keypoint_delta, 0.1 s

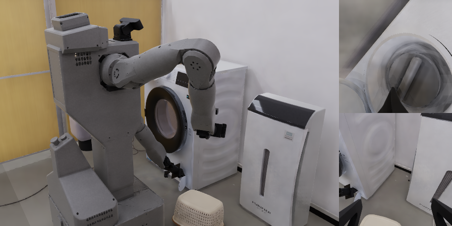R 234 630 1486, 38 35 86, 91 0 -41, 85. L 101 1197 1963, 65 69 31, 10 -48 87, 0. Camera 1294, 0 34 94, 100 0 0

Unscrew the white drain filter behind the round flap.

R500500500496500502504500498 L498498504505492505506493506
